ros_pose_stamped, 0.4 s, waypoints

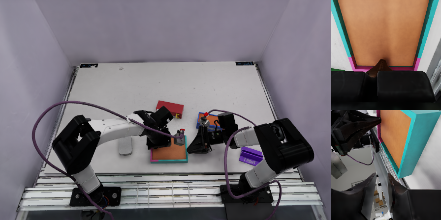R 172 -87 72, 1 94 -33, 1 -33 -94, 22. L 201 58 40, 2 -28 -96, -100 1 -2, 0. Camera -172 7 881, 56 1 -83, -2 -100 -2
right_pose: {position: {x: 0.1724, y: -0.0868, z: 0.0720}, orientation: {x: -0.815, y: -0.002, z: -0.008, w: 0.579}}
right_gripper: {position: 0.0217}
left_pose: {position: {x: 0.2009, y: 0.0581, z: 0.0400}, orientation: {x: 0.696, y: -0.704, z: 0.106, w: 0.090}}
left_gripper: {position: 0.0000}

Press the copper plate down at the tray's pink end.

right_pose: {position: {x: 0.1743, y: -0.0755, z: 0.0643}, orientation: {x: -0.822, y: 0.006, z: -0.002, w: 0.570}}
right_gripper: {position: 0.0222}
left_pose: {position: {x: 0.2002, y: 0.0581, z: 0.0248}, orientation: {x: 0.698, y: -0.704, z: 0.096, w: 0.090}}
